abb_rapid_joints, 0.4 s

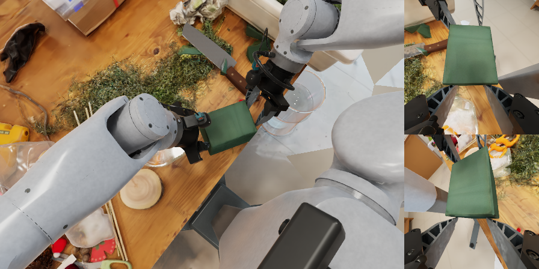R joints -36 20 6 -126 56 28 54, 175 -243 128, -6 62 -78, 76 -48 -44, 54. L joints -15 -77 29 -105 -65 23 -34, 243 -126 124, -26 -42 -87, -86 52 0, 49. Camera 151 -3 765, 14 -19 -97, -78 -62 1
T_ROB_R: MoveAbsJ [-36.4,20.3,5.7,-126.4,56.3,28.4,54.2], vmax, fine, tool0;
T_ROB_R: g_MoveTo 53.5;
T_ROB_L: MoveAbsJ [-14.5,-76.7,29.4,-105.0,-65.4,22.8,-33.7], vmax, fine, tool0;
T_ROB_L: g_MoveTo 49.3;

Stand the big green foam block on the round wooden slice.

T_ROB_R: MoveAbsJ [-35.6,20.9,6.8,-127.6,57.2,29.4,54.8], vmax, fine, tool0;
T_ROB_R: g_MoveTo 53.0;
T_ROB_L: MoveAbsJ [-15.7,-75.5,28.8,-106.0,-65.9,22.9,-34.4], vmax, fine, tool0;
T_ROB_L: g_MoveTo 49.2;
